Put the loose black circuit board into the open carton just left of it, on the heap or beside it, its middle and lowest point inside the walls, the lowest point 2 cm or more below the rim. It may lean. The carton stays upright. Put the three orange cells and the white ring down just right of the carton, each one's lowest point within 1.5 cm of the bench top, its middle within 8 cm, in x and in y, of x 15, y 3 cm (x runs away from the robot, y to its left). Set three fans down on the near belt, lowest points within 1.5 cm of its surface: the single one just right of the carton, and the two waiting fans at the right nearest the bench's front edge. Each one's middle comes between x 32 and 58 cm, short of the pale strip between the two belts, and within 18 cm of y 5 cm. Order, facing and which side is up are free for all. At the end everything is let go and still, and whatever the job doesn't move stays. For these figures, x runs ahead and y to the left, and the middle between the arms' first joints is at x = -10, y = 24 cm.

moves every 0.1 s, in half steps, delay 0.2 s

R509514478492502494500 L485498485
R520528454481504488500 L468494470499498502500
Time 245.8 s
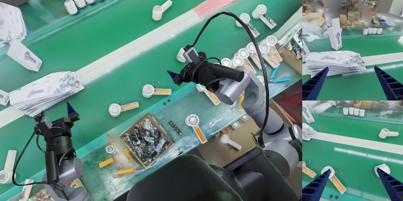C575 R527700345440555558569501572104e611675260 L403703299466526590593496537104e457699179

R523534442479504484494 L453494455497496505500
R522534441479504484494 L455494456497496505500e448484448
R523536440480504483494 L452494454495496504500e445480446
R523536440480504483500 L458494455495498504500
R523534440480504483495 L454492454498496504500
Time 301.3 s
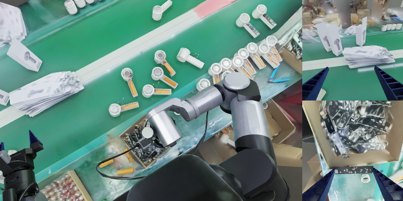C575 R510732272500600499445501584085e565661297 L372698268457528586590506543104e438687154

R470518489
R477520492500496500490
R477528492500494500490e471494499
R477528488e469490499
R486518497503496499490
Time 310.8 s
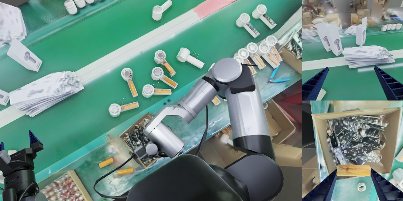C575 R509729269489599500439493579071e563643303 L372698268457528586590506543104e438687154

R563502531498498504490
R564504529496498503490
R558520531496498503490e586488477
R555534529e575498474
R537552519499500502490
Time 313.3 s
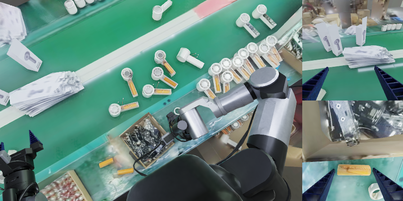C575 R530755280485599496437493578085e591649297 L372698268457528586590506543104e438687154

hold
hold
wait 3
R496474495
R491448491498504499500
R484434492497506501500
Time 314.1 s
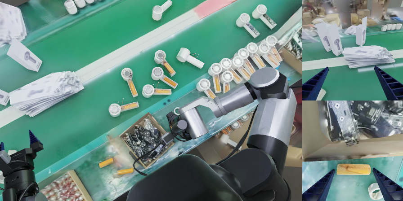C575 R530751280485599496438494578085e591647297 L372698268457528586590506543104e438687154

R482432491499506502500
R482432491499506502500
R481432488497504501500
R470444480500504500500
R459456470499506502500
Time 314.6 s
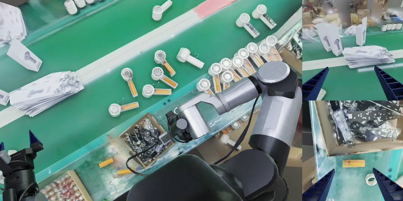C575 R527736277485599494443496582085e589642299 L372698268457528586590506543104e438687154

R450474458497504501491e450530510
R447490459500502500491e439544509
R445498453497504501490
R448500457497504501494
R447498459499504502491
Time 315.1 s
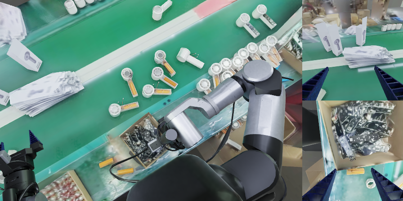C575 R515730267485599493447498585075e577647301 L372698268457528586590506543104e438687154

R447498459500504500494
R448500457498504499491
R448500457498504499494
R448500457498504499491
R447498459498504499494e433528476
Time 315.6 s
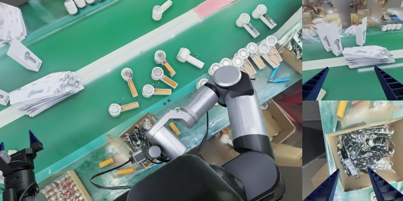C575 R500730254484598492451499587060e556655299 L372698268457528586590506543104e438687154

R447498459500504500491e437524474
R446500456499504502494
R448504457497506501493
R452506459496508498495
R471504478
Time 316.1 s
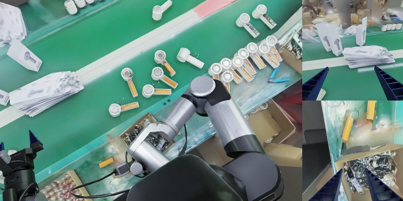C575 R486731242483598490456502590048e541661293 L372698268457528586590506543104e438687154

R475506483498508499500
R473510479496512500500
R472510476496510500500
R482508484498508499500e480494492
R483508484497506501500e483492493
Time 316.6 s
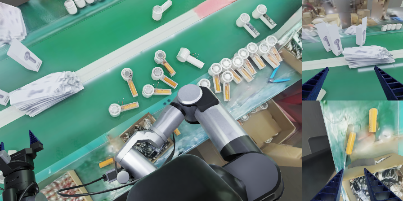C575 R480732237483598488462505592047e534663288 L372698268457528586590506543104e438687154

R487508491498506499500
R489508490498506499500
R489506490498504499500
R491506491498504499500
R491506491498504499500
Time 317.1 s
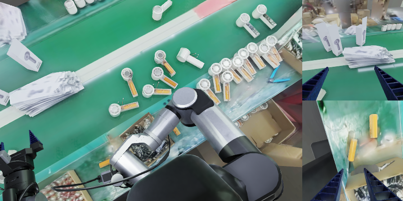C575 R476734234483598487467507594047e531663286 L372698268457528586590506543104e438687154

R491506491498504499500
R493504492
R497502496
Re497490505
Re497490505
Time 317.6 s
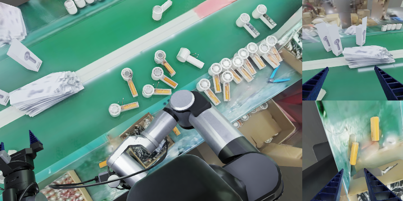C575 R474735232483598486470508595046e529664284 L372698268457528586590506543104e438687154

hold
hold
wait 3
R497524496498502499500
R494546495
R495558493
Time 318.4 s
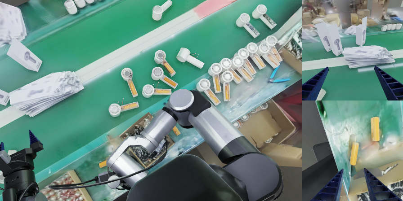C575 R473736232483597486470508595046e529664284 L372698268457528586590506543104e438687154

R495560493
R497560494
R498558495
R498542495
R500530496
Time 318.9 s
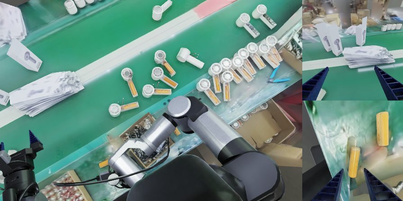C575 R472752231483598486471509595046e529669280 L372698268457528586590506543104e438687154

R497514496499500502460
R501504498499500502460
R501500498500500500468
R501500498500500500479
R501500498500500500479
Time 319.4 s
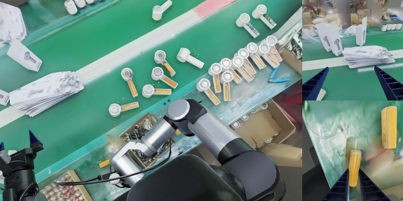C575 R472755231482597486471509595022e530670279 L372698268457528586590506543104e438687154

R501500498500500500479
R501480498
R502458501
R503436508499504502490
R508430515500508500490
R511428522500510500490
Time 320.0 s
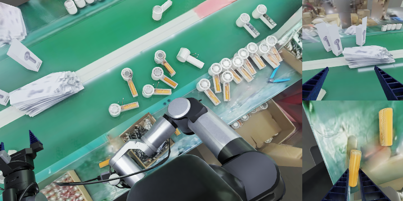C575 R473748231483598486473509596022e530668281 L372698268457528586590506543104e438687154

R514430525499512502490
R515434528501512503490
R516436526502512501490
R509460514500506500490
R498486504
